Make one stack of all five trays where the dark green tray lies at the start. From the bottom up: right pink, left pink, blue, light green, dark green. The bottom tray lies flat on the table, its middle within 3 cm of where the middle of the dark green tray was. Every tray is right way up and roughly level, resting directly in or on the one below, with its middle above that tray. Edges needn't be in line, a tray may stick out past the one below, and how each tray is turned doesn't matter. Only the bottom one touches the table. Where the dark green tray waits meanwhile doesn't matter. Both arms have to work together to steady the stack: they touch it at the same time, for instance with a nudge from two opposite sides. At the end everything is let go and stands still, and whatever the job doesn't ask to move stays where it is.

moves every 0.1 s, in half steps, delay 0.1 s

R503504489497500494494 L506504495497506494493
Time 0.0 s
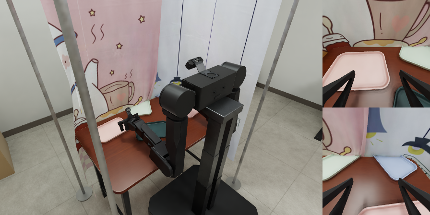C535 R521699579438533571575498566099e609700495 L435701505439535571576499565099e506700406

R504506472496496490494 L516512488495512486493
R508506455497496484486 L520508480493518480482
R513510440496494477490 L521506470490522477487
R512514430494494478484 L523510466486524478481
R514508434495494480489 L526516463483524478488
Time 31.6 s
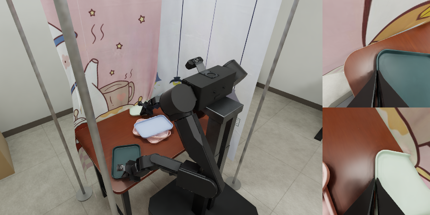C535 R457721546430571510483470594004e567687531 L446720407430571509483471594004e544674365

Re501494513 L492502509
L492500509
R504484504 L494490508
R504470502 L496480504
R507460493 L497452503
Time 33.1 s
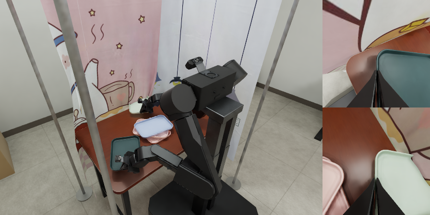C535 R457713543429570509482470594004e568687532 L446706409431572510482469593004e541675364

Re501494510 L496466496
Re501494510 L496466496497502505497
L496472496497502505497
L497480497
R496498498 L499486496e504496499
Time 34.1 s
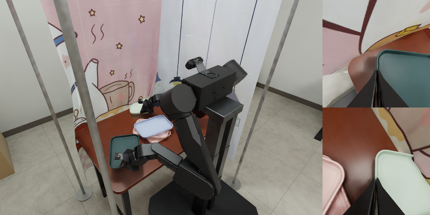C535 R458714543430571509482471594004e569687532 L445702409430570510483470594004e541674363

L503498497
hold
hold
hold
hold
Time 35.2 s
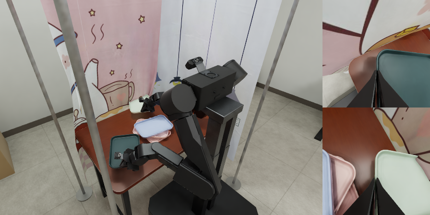C535 R461708538429571506478470593004e571688532 L446701409430570510483470594004e541674363

R538480447499488501496
R540482446499488501496 Le507506510
R540486446499488501496 Le508508512
R543490446499486501496
R543494446499486501496 L498502504
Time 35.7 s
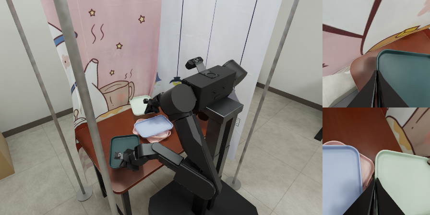C535 R468704527429571500470470590004e577690529 L446701408429570509484471594004e541674363

R543494446500486500496 L500502503
R544498442500486500496
R543500443499486501496
R546504443497486500496
R544504444499486499496
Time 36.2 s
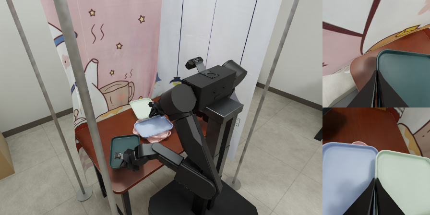C535 R476702515429570492460469586004e583693527 L446701408430570510483471594004e542674363

R544502442499486499496
R544500442497486500496 Le505508512
R544502442499486501496 Le506508513
R544502444499486501496
R546504443499486499496 L494500503
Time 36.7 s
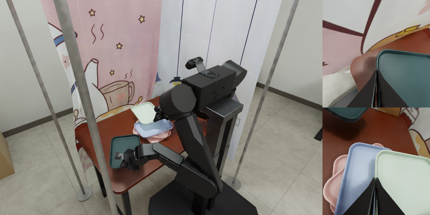C535 R485702502431570484451470581004e589694524 L446701408430571509483471594004e543675365

R545502446499486499496 L497500503
R546502443500484500496
R546502443500484500496
R544502444499486499496
R542502449500488500496
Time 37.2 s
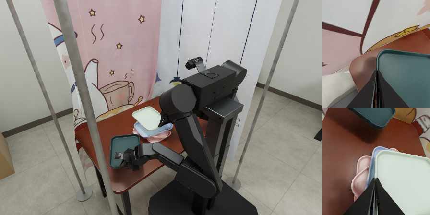C535 R494702488434571475440470574004e595695521 L446701408430570510483470594004e543675365

R536512462500490500496 L495500510500508500497
R533520473499492499496 L490498519500518500497e489498491
R523524490 L487498533500528500497e474492480
R516522497 L481494539500534500497
R511520498 L485494549499536499497
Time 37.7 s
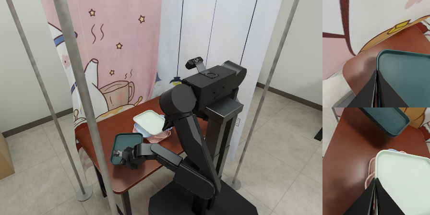C535 R499704482435570471436469570004e599696519 L445701413431570518494470595004e541675364

R511520498 L492498551497532500497
R513516496502500496519 L504502558499528499497
R513514496502500496519 L505502563501526499497
R514498495500500497518 L508498566500524500497
R519486494499500496506 L509500561500520500497e469522517
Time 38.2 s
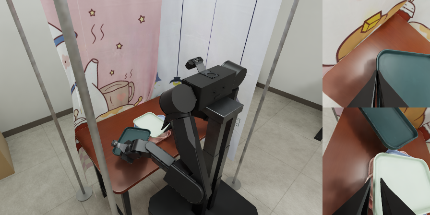C535 R499705482434570471436468570020e600696519 L443700426439570536520470593004e530674359

R524466503495504497506 L513498566503518500497e476526524
R524454518494510500500 L514496563501514499497
R520466541494518500500 L521498565501516499497
R517484555493522498500 L521496565503514500497
R515498559492524494495 L522496564503512500497
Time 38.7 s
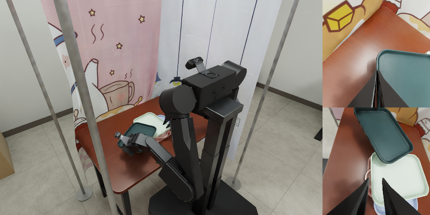C535 R503698486434570474441472576028e602695520 L446701442445571543534472590004e522681365

R515504559491524492495 L523492568506512500497
R513504556490524495493 L526492565504512499497
R515508559490526495500 L528494564503512500497
R515510559489526494495 L528492567504512499497e500532548
R514510560489524494500 L529494565504510499497e501532552
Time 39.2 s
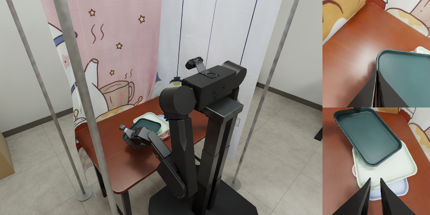C535 R503696501431570483458480589019e607694521 L450700456449571548543473586004e517687373

R514510560490524495494 L526496565506508497497
R514514563490526495500 L530500564503512497497
R515516562489526494495 L525500561501510499497
R517516560489526494500 L529504562502510496497
R515514562489526497500 L526502562503508497497
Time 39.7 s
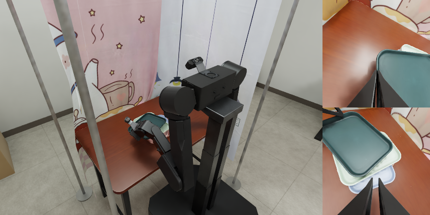C535 R504695517429570493478488597011e610694521 L455699470452571553550472582004e515693384

R515516562489524497500 L526502560503508497497
R515518562488524495500 L524512545503508497497
R515516562489526497500 L520522531501506499497
R510524556490524498490 L515526511
R505536547490522498490e507500493 L515524505
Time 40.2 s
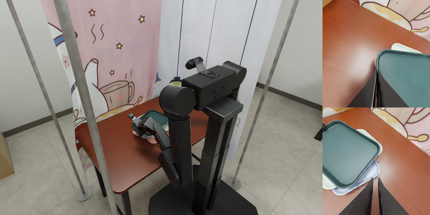C535 R505696530428570501498496600010e611693520 L458700480455570556553471580004e514696392

R503548521492514497500 L513518499
R503550500496506496500 L513516499
R498538480497502494500 L514512501500502494520
R490524468496500496500 L513508499500502494520
R481510458 L511508498499500496515
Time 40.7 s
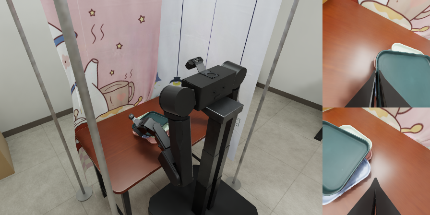C535 R505702537429570507509499600000e612694519 L458702482455569556554471579014e515696392

R484508461 L510506499e514500501
R490510468 L510506499
R493510474 L510508502
R493510474 L511508503
R496508477 L510510505
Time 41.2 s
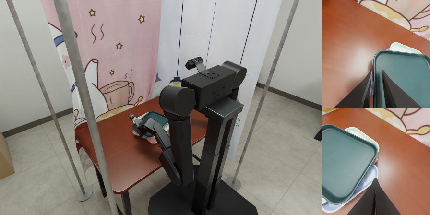C535 R501703531429570506508499600000e608696516 L459702482455569557554470579022e516697393

R496508477 L514510509
R496510477 L512508511
R496510477 L514506512
R498510480 L509504510
R502508485 L505504506
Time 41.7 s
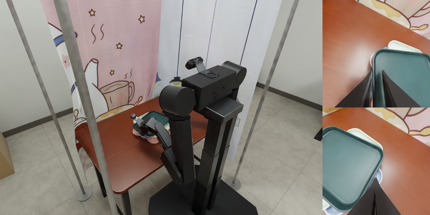C535 R499703529429570506508500600000e606697514 L461703484456570556554470579022e517697394

R502508487 L504504504
R502508487 L503504503
R502508487 L503504503
R503508489
R503506492
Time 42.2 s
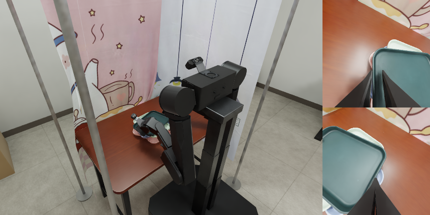C535 R499704528429570506508500600000e606697513 L462704484456570556554470579022e518697395

R500504494
R502504496
R502504496
hold
hold
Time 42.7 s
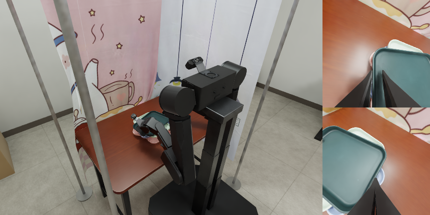C535 R499704528429570506509501600000e606697513 L462704484456570556553470579022e518697395

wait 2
R504500504 L497500494
R507500510 L493500490
R512492519 L487486482
R516482524 L483474478
R514450528504502504514 L478438479503496516500
R515420535507502510510 L476406482505492530500
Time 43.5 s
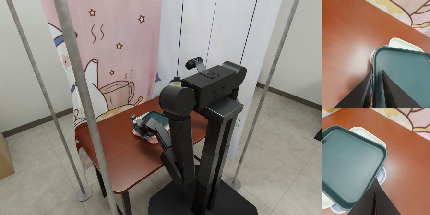C535 R500704527430571503508503600000e607697512 L462704483459572555553469579022e517697394

R515406538506502519524 L488400492508494536508
R512404543510502523516 L499412499509496535508
R512430537509502516515 L501438499509496525507
R508448530508502512507 L503456500506498516500
R504468523507502507500 L499474499504498510500
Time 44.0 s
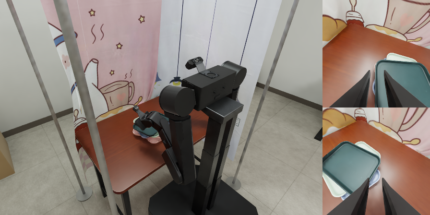C535 R503688530422563504507503600029e608696516 L459686481438557554555482582031e518698395

R503480519505502503500 L499482496
R503486519 L497488494
R503486519e507490523 L497488494
R503484519e507490523 L497488494
R505486517 L497488494
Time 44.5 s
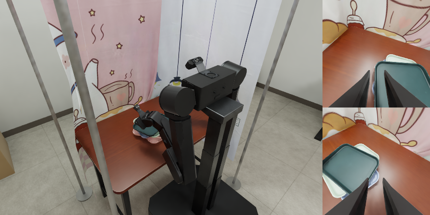C535 R503686532421561505509503600031e609695516 L459685481437555554555483582032e519698396

R501488510 L497490494
R501496504 L497496494
R501496504 L499498496
hold
hold
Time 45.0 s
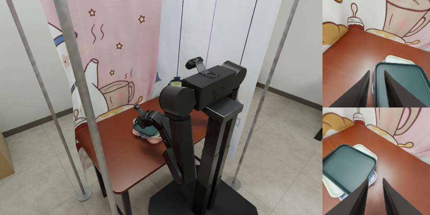C535 R504685533421561506509501600031e609695518 L459683481436554555555482582032e519698396

hold
hold
hold
hold
hold
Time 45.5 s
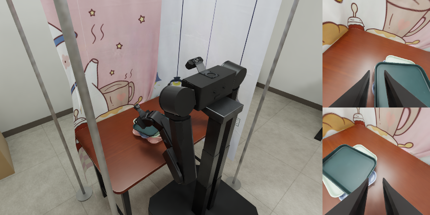C535 R504684533421561506509501600031e609694519 L459683481436554555555482582032e519698396

hold
hold
hold
hold
hold
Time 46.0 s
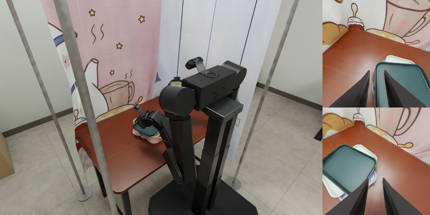C535 R504684533421561506509501600031e609694519 L459683481436554555555482582032e519698396

hold
hold
hold
hold
hold
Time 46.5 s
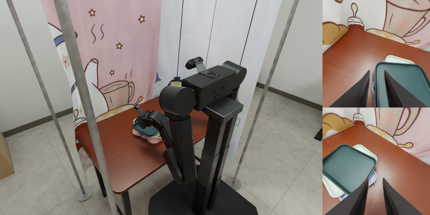C535 R504684533421561506509501600031e609694519 L459683481436554555555482582032e519698396

done
